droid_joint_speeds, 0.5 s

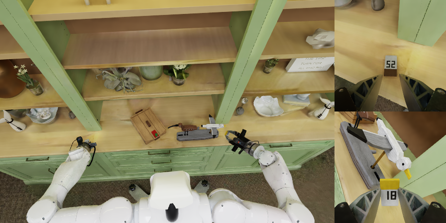R joints 37 19 -59 -93 25 -22 29, 455 -400 106, 76 46 -46, 65 -49 58, 29. L joints 13 -1 12 -97 -107 22 29, 474 531 54, 59 25 -76, 34 -94 -5, 28. Camera -85 4 1265, 54 -2 -84, -7 -100 -2

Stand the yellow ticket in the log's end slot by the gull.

[0.04, 0.24, -0.26, -0.26, 0.27, 0.19, -0.46, 1.00, 0.00, 0.00, 0.00, 0.00, 0.00, 0.00, 0.00, 0.66]
